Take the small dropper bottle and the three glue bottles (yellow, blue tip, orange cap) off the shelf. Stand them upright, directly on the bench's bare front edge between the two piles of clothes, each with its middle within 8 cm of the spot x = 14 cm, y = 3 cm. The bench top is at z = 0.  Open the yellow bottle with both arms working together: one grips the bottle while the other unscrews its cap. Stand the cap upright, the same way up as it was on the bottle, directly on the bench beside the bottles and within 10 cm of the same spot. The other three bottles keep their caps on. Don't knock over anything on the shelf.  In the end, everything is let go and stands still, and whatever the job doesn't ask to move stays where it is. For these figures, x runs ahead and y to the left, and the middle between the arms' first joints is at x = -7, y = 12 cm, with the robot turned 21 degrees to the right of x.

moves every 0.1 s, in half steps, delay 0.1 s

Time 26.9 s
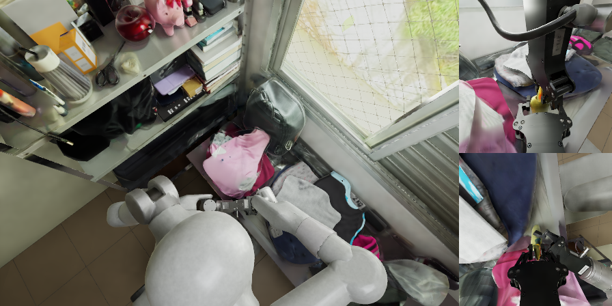C572 R539770273501600500414501449019e580656226 L541778274594533506507500400045e409718262

R492494503502464501490e486468517 L497502497
R492494503502462501490e482464521 L498502499
R492488503502476501490 L500502497
R490482502500492500490 L498502496
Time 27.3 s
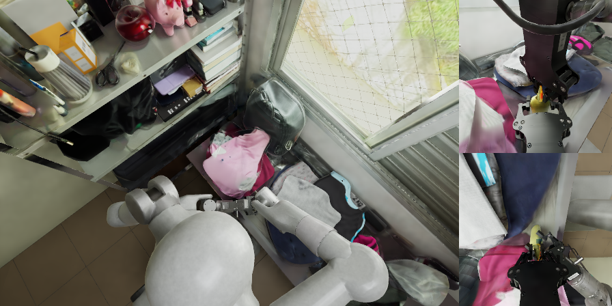C572 R539769273501600500427500432019e579652227 L541778274594533506507500400045e409718262

R490474502 L497504497
R490468502 L497504497
R496478502 L497504497
R504492501 L497504497
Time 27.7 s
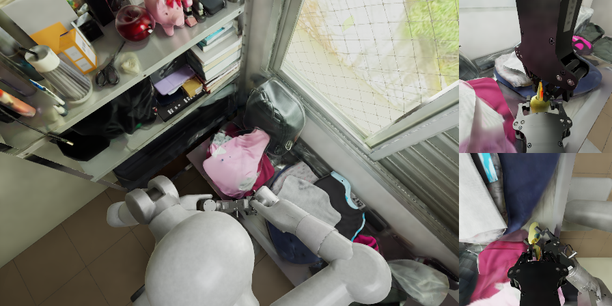C572 R537765273500600500428500431019e578649227 L541778274594533506507500400045e409718262

L497504497
L497504497
L497504497
L497504497
L497504497
L497504497
R500494487500498500490 L497504497
R501490477500494500490 L497504497
R504494456500486500490 L497504497
